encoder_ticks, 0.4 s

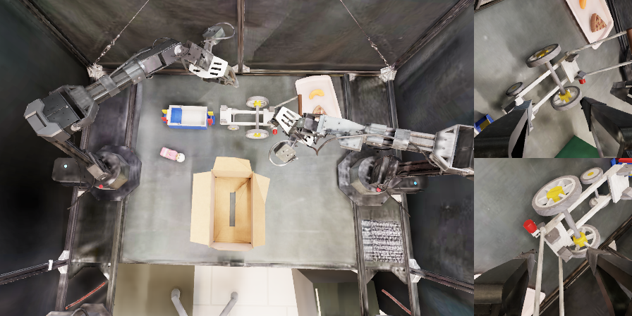R joints -19 -15 36 -13 41 -69, 149 -131 149, 29 38 -88, 45 76 47, 51. L joints 42 9 0 -28 53 -14, 271 37 208, 2 -62 -79, -42 -72 55, 51. Camera -144 -1 987, 21 1 -98, 2 -100 -1
1836,1882,2456,1900,2512,1262,51,2528,2154,2045,1725,2650,1894,51

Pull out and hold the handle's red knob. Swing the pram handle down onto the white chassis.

1849,1837,2536,1855,2477,1199,52,2466,2220,1939,1747,2647,1737,52
